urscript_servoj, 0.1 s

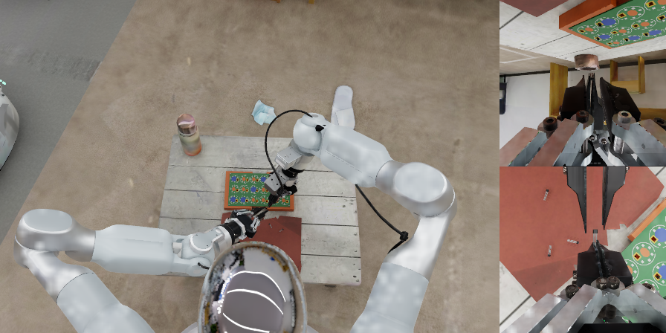R joints 40 67 -93 70 43 17 -70, 459 -35 415, -36 33 -87, 68 73 0, 2. L joints -19 -41 90 -123 103 3 37, 442 -20 419, 64 -60 -49, 68 73 0, 13. Camera -29 -4 1602, 46 3 -89, 5 -100 -1
servoj([0.7006, 1.1639, -1.6166, 1.2300, 0.7461, 0.2946, -1.2202]) # right
rq_move(251) # right
servoj([-0.3361, -0.7155, 1.5663, -2.1470, 1.7912, 0.0588, 0.6419]) # left
rq_move(221) # left

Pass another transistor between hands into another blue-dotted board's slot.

rq_move(255) # right
servoj([-0.3328, -0.7259, 1.5638, -2.1367, 1.7872, 0.0600, 0.6419]) # left
